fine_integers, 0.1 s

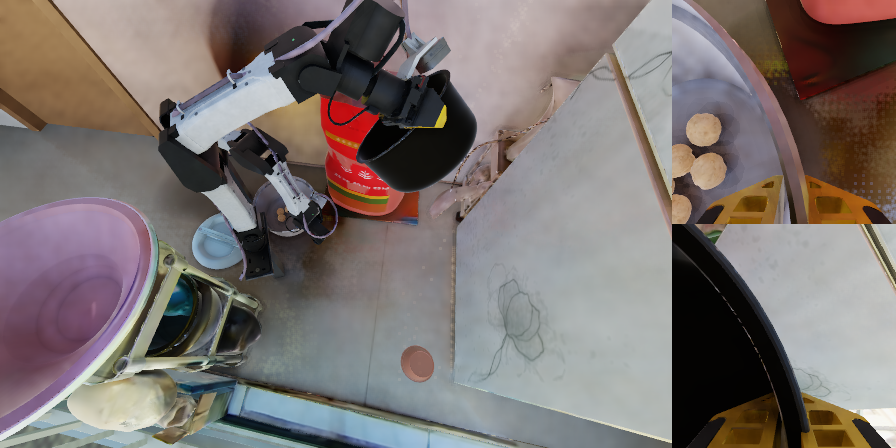R 411 -353 710, 72 -54 -44, -11 -71 69, 5. L 217 -87 105, 31 45 -84, 55 -80 -23, 7. Camera 103 -595 1050, 17 41 -90, 88 -47 -5
41096,-35266,71010,21658,2629,9811,461,21656,-8696,10544,-26024,-7141,-6164,687

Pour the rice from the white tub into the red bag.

39578,-36518,71344,21502,1904,9385,0,22073,-9017,12665,-26154,-6876,-6450,0
